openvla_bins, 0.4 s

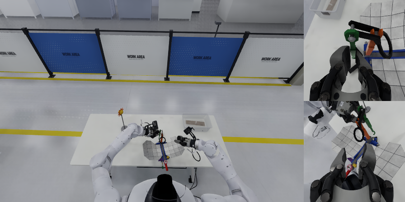R 191 297 1075, -83 -5 55, 55 -17 82, 36. L 55 281 1207, 84 22 50, 17 76 -63, 10. Camera 1323, 0 -70 -71

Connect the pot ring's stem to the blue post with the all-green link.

128 128 128 128 128 128 78 128 138 140 128 128 127 0
